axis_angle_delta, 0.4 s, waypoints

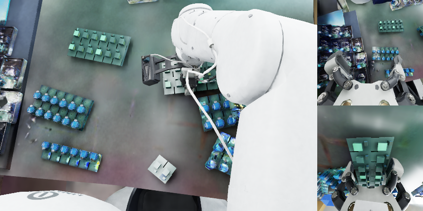R 452 -115 18, -2 20 -98, 99 13 0, 100. L 352 356 198, 78 -20 -60, -25 -97 0, 120. Camera 146 -200 843, 25 18 -95, 5 -98 -17

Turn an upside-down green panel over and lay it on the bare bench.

right position: -0.1 0.0 0.3; rotation: -0.82 0.00 0.57 0.1; gripper: 5.9
